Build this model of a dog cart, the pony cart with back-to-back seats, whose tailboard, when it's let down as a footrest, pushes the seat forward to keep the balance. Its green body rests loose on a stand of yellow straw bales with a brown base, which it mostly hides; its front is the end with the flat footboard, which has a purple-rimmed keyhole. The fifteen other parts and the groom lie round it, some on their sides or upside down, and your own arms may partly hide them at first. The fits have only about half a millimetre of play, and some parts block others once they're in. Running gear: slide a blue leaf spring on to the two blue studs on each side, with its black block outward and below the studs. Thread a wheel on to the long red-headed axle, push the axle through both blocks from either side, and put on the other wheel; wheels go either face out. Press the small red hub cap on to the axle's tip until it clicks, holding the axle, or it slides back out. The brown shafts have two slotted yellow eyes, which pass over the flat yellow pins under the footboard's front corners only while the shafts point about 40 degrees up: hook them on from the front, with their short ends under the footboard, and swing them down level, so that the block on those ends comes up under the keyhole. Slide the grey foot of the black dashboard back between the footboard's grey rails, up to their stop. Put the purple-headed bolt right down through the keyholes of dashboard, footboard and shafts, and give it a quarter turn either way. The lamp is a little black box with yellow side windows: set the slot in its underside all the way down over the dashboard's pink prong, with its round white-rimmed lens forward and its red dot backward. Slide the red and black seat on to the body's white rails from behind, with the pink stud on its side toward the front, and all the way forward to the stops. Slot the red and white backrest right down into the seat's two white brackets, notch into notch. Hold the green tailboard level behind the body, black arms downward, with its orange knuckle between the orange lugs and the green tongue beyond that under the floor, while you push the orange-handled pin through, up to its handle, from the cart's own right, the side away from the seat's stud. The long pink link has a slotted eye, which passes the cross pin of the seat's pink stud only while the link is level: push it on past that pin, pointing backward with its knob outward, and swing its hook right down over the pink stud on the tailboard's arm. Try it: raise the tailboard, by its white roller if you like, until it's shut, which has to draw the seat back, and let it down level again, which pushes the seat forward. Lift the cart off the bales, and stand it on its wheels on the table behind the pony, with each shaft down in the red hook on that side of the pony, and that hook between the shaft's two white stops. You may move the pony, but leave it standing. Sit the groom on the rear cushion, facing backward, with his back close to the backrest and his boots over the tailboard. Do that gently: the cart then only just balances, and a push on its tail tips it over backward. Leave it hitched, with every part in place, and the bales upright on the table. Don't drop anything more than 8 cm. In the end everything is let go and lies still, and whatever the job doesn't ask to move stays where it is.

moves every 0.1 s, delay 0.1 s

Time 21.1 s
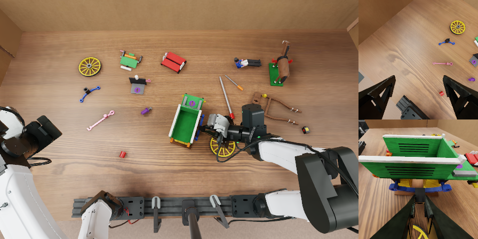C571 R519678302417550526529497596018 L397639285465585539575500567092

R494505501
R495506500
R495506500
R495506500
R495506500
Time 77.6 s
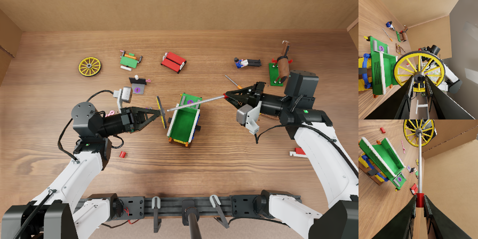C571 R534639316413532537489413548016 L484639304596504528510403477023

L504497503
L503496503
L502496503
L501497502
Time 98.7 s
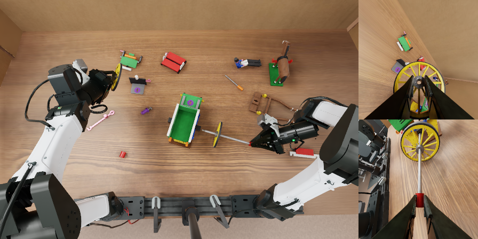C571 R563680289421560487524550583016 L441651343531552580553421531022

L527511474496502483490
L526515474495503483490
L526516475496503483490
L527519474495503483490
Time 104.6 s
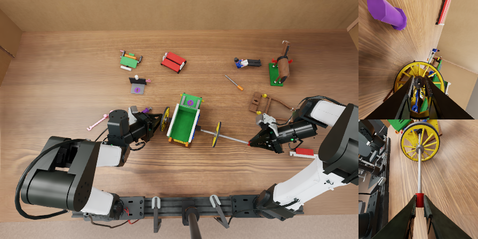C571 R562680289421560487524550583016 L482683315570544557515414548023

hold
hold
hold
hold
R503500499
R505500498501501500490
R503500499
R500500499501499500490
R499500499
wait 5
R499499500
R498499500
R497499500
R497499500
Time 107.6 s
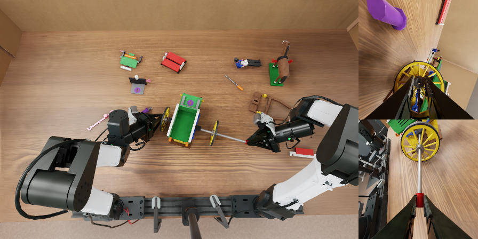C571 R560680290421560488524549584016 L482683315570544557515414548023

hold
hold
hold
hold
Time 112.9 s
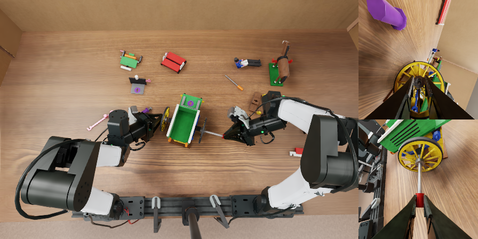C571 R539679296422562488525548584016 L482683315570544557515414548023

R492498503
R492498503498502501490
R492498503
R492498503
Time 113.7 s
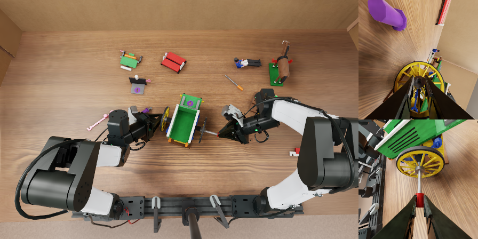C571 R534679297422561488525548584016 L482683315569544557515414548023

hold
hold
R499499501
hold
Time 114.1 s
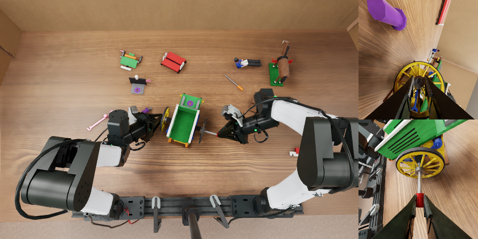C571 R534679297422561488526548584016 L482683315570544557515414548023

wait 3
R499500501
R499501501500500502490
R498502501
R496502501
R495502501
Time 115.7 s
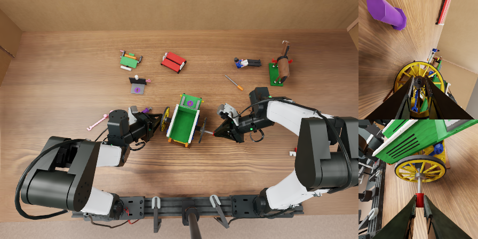C571 R530679298422561488525549584016 L482683315570543557515414548023

R497501500
R498501500
hold
hold
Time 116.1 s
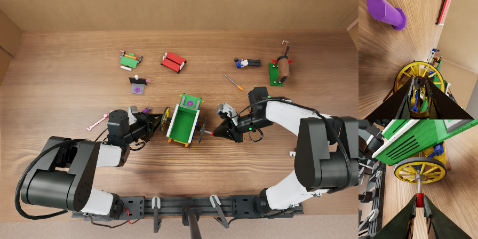C571 R530679299421561488526549583016 L482683315570543557515414548023

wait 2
R498501501500499501490
R497501501
R496501502
R495501502
R494501502
R494501502
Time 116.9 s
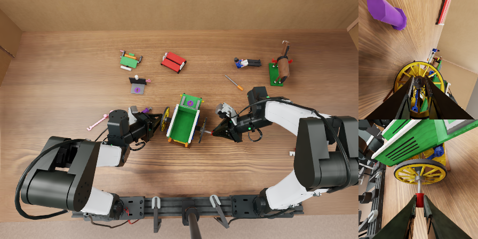C571 R529679299421560489525549583016 L482683315570543557515414548023

R495500502
R495500502
R495500502
R496501502
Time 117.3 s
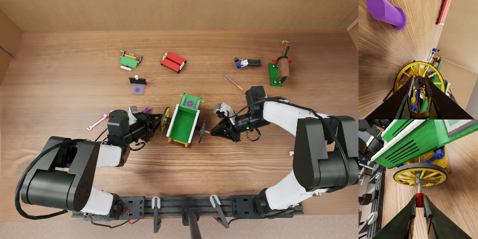C571 R527679299421560488525549583016 L482683315570543557515414548023

R497500501
R498500501
hold
hold
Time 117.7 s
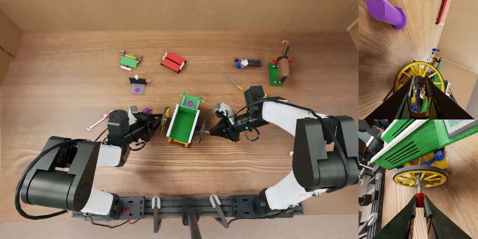C571 R527679299421560488525549583016 L482683315570543557515414548023

hold
hold
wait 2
R500500502
R500500502
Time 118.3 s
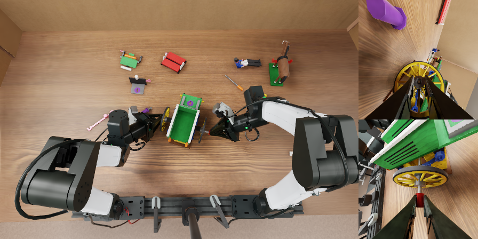C571 R526679299421560488525550583016 L482683315570543557515414548023

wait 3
R498500501
R496500501
R494500501
R494500500
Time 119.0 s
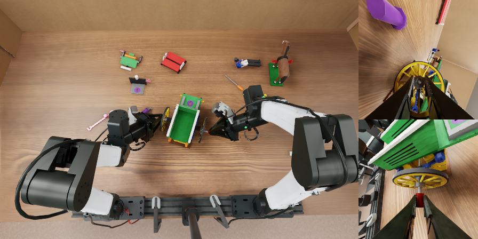C571 R526679300421560488525549583016 L482683315570543557515414548023

R493500500
R493499500
R495500500
R497500499
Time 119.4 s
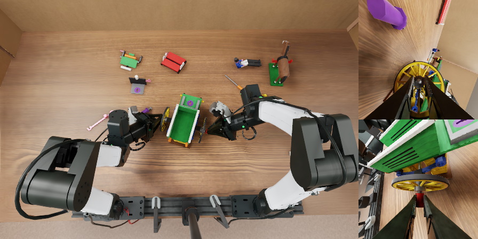C571 R524680301421560488525549584016 L482683315570543557515414548023

R498500499
hold
hold
hold
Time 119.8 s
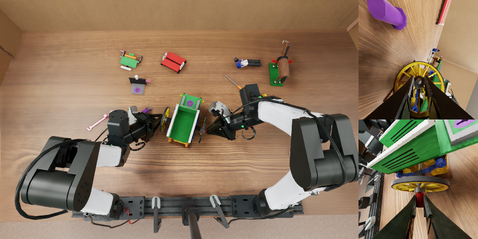C571 R524679301421560488525549584016 L482683315570544557515414548023

hold
hold
hold
L501500500
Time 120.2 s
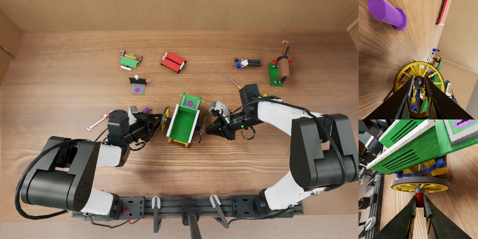C571 R523679301421560488525549583016 L482683315570544557515414548023

R500500500 L502499499
L502500499
L503499499
R500500500 L504499498
R500499500 L505499498
R499499500 L504499498499501499490
R499499501501499501490 L504499498
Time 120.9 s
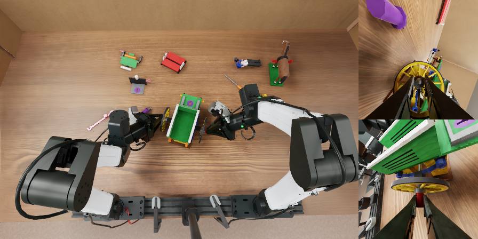C571 R523679301421560488525549583016 L482683315570544557515414548023

L504499498
L504499498
L504499498
L504499498
L502499499
hold
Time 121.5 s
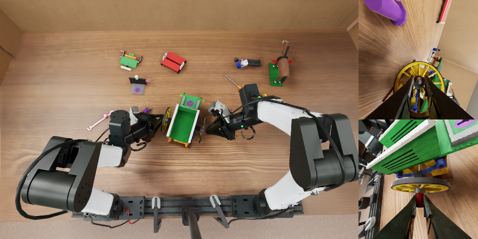C571 R523680301421560488525549584016 L483683314570544556515414549023

hold
R500499500
R500500500 L500500500
L500500500500500500530
L500500500500500500530
L500500500500500500523
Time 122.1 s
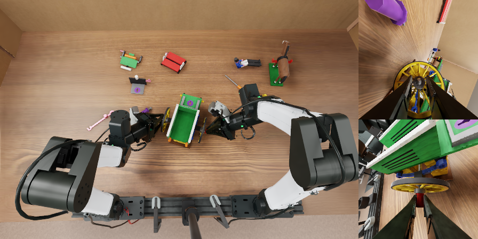C571 R523680301421560488524548584016 L483683314570544556515414549040

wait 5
L497500501
L494500503
L491500503
L488500505
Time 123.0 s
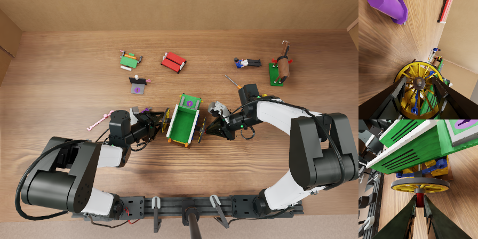C571 R523680301421560488523548585016 L483683314570544556515414550051

L488498507
L490497507
L492497507503501501500
L492497507503501501500
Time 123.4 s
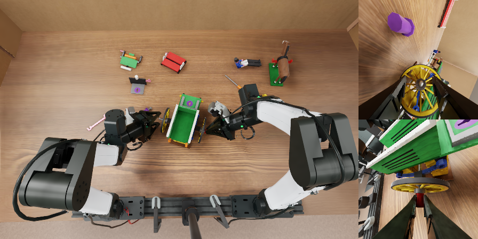C571 R523680301421560488523548584016 L479684315570545556514415551051

L491497507
L491497508
L494497507503502501500
L497497506503502501500
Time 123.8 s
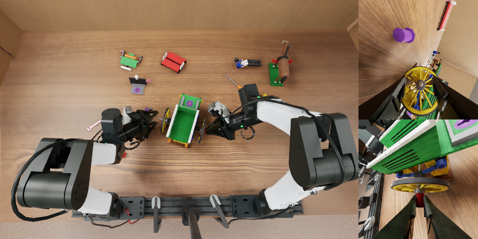C571 R523680301421560488523549584016 L477684316569545556514415551051

L499498504
L499498504
L498498505
L498498505
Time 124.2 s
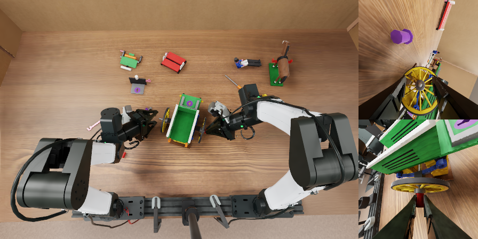C571 R523680301421560488523549584016 L477683316570545556514415550051

L498499504
hold
hold
hold
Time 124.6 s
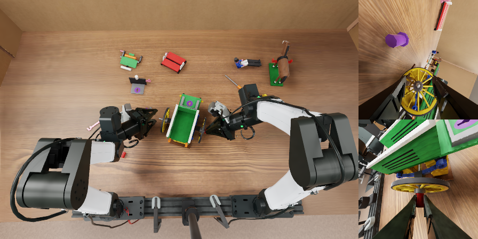C571 R523680301421560488523549584016 L476683317570544557515414548051

L500502500
L500502499
L500502499
L500502499
L500502499
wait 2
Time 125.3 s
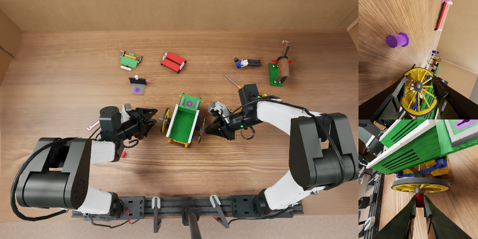C571 R523680301421560488523549584016 L476683317570544556515414548051

hold
L490501503
L479501507
L468499506502503505500
L464496503505508509500
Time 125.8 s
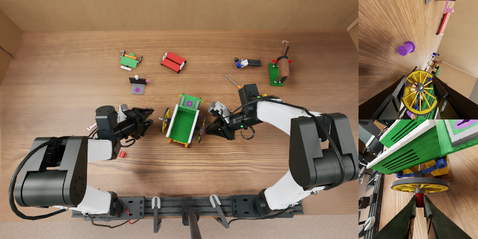C571 R523680301421560488523549584016 L471685318568547556514416553051

L471491495510513515487
L479483492516517519487
L487479488519519521493
L489481487519519522500
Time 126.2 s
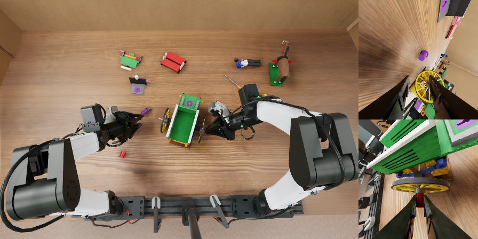C571 R523680301421560488523549584016 L461686313567557547528422556039

L489484486517518523500
L488486486516517525500
L486487486515516525500
L485488485514516525500
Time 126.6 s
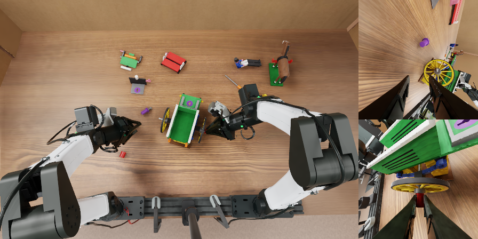C571 R523680301421560488523549584016 L459683305564566540551425542039

L485489484513516525500
L486489484513516526500
L486488484512515526500
L486489482511515525500
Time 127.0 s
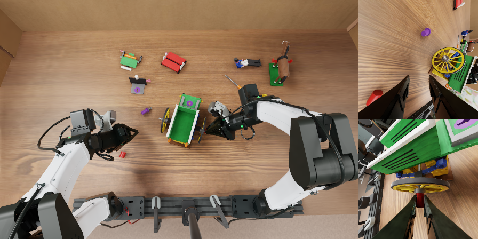C571 R523680301421560488523549584016 L456680297555576536571435528039

L485490481510515525500
L485491480509516525500
L485492480509516525500
L485492480508516525500
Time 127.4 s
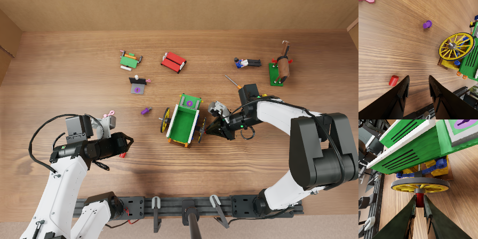C571 R523680301421560488523549584016 L452676290542584534586451513039

L484493479507516525500
L483494479507515524500
L482496480507515524500
L482499480506515524500
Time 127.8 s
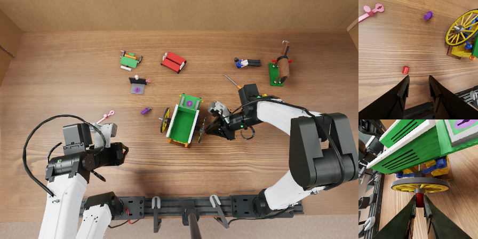C571 R523680301421560488523549584016 L448673282528590534596471497039

L484511483504514523500
L486521486502512520500
L488527487500510517500
L492525492499506512500
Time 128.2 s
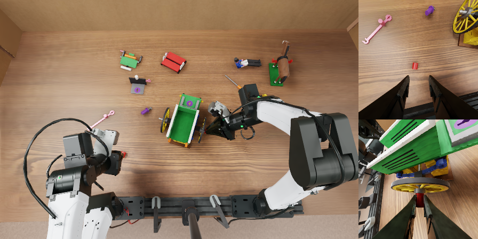C571 R523680301421560488523549584016 L444674279514591538598491483039

L495520496499504508500
L497518498499502505500
L498518497498501503500
L499518496498501502500
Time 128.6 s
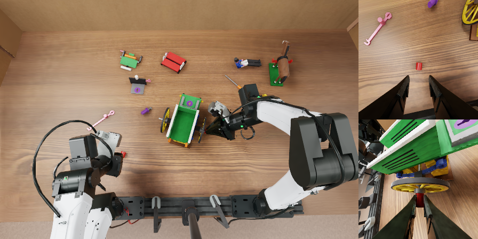C571 R523680301421560488523549584016 L443677279510592539598498480039

L500518496498501502500
L500517496498501502500
L500515495497501502500
L500512494497501502500
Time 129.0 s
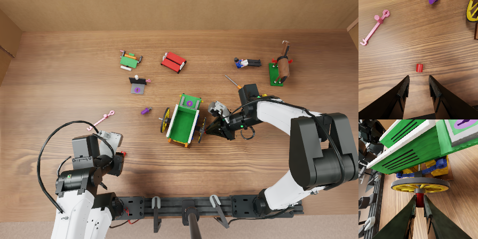C571 R523680301421560488523549584016 L443681280509592539598499479039

L500510494
L500509495
L500509495
L500509495
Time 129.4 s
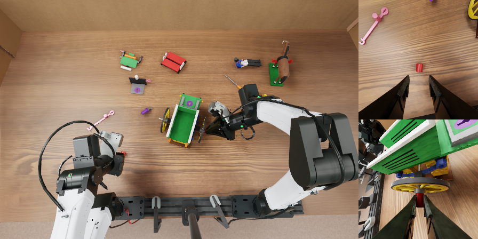C571 R523680301421560488523549584016 L443682279509592538598499479039

L500506495
L499503498
hold
hold
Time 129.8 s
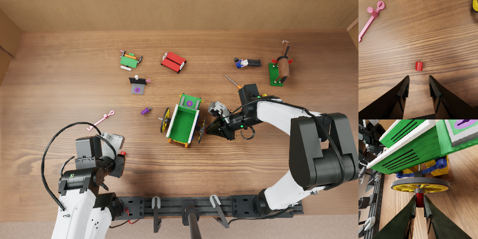C571 R523680301421560488523549584016 L443683278508593536598500478039

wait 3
L499489497
L498479494500499500500
L499474498495500502500
L498468511493500504500
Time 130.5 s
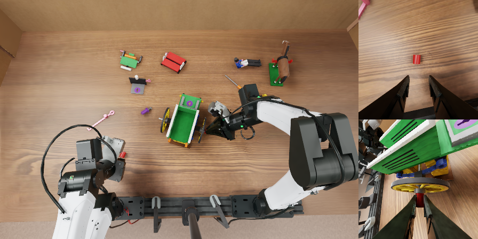C571 R523680301421560488523549584016 L443684274509595531598498478039

L499476518488500505500
L500487518484499506500
L500492518482498507500
L500493518482498507500
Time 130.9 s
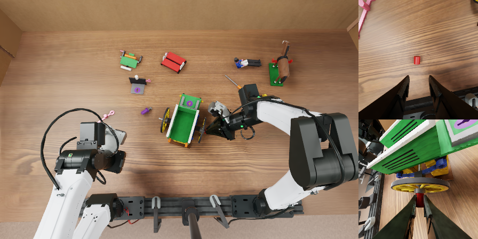C571 R523680301421560488523549584016 L444678277505599514597499475039

L500493519482498507500
L501492522483498507500
L502492523483498507500
L502493523483498507500
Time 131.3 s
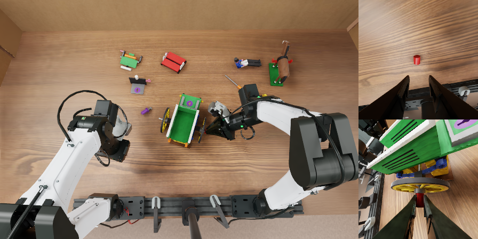C571 R523680301421560488523549584016 L445679281498599488597498474039

L502493523483499507500
L503493522483499507500
L502498519484499507500
L502504517484499507500
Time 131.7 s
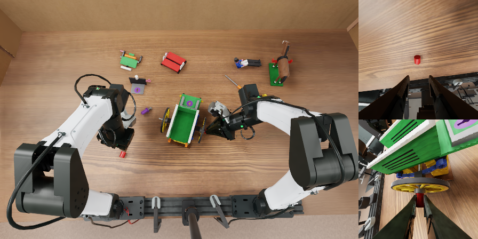C571 R523680301421560488523549584016 L446678285492593464596498473039

L500508510490499505500
L499509507496499503500
L498506504
L498507503500499502500
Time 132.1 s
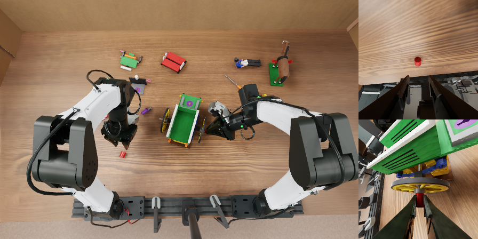C571 R523680301421559488523549584016 L446680287488588454596499473039

L498509499
L497510496497499502500
L497510494496499502500
L497507496496499502500
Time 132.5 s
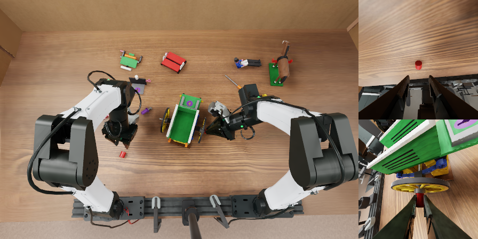C571 R523680301421559488523549584016 L446682288488589455596500473039

L498505497497499501500
L498504498498499501500
L498503498
L498502497
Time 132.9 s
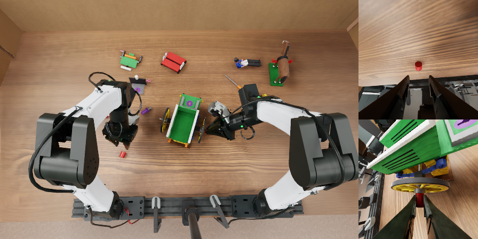C571 R523680301421559488523549584016 L446683287488588454596500473039

L499502497498499501500
L499502498
L499502498
hold
hold
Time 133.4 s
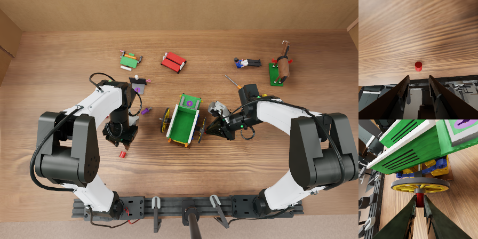C571 R523680301421559488523549584016 L446684287487588453596500473039

hold
hold
L499506497499499501500
L498512494499499502500
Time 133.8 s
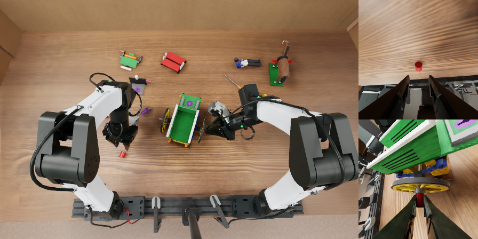C571 R523680301421559488523549584016 L445684287487587453596500474039

L497516493
L497514494499499501500
L498511496
L498507498
